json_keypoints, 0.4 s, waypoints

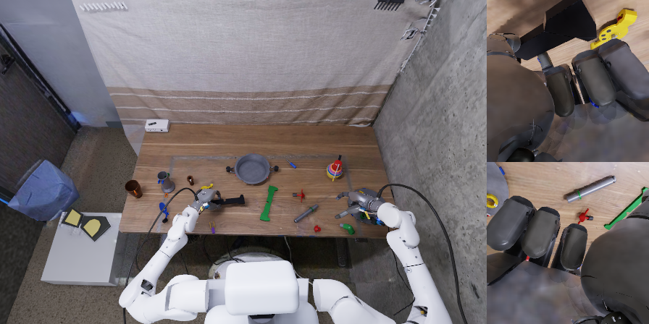R 371 -377 240, -16 47 -87, -88 33 35, 95, tips -63 -111 232, -68 -224 231, -22 -142 136, 2 -144 130, 17 -149 127. L 500 181 58, 3 -29 -96, 99 16 -1, 23, tips -70 154 213, -71 189 216, -40 150 120, -16 154 117, 1 158 112. Camera -108 40 1402, 54 1 -84, -1 -100 -2
{"right": {"points": [390.9, -432.9, 344.2, 421.6, -396.0, 220.1, 320.7, -357.7, 259.8], "thumb": [-63.1, -110.8, 232.3], "index": [-68.0, -224.3, 231.4], "middle": [-21.8, -142.1, 136.1], "ring": [1.8, -144.0, 130.2], "little": [17.3, -148.7, 126.7]}, "left": {"points": [495.6, 215.4, 172.9, 521.2, 184.3, 57.8, 478.5, 177.5, 58.3], "thumb": [-70.2, 154.3, 213.1], "index": [-71.3, 189.0, 215.9], "middle": [-39.8, 149.5, 119.6], "ring": [-15.6, 153.7, 116.7], "little": [1.1, 157.8, 111.9]}}

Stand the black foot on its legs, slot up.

{"right": {"points": [390.9, -432.9, 344.1, 421.5, -396.0, 220.0, 320.7, -357.7, 259.8]}, "left": {"points": [512.8, 208.9, 182.9, 509.7, 158.9, 73.4, 490.1, 156.6, 76.9]}}
